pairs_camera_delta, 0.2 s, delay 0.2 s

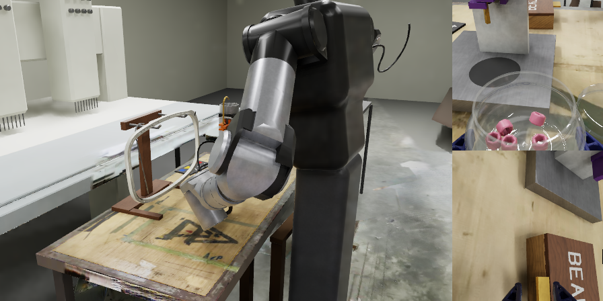R 160 7 1449, -70 65 -28, -67 -74 -2, 23. L 2 105 1191, 21 -8 97, 98 7 -20, 72. Camera 497, 0 -95 -30

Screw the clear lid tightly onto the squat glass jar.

R: position x=+0 y=+0 z=+0 rotation rx=+0.0 ry=+0.0 rz=+0.1 grip=+1 | L: position x=+7 y=+10 z=-21 rotation rx=+0.0 ry=+3.6 rz=+1.0 grip=-40
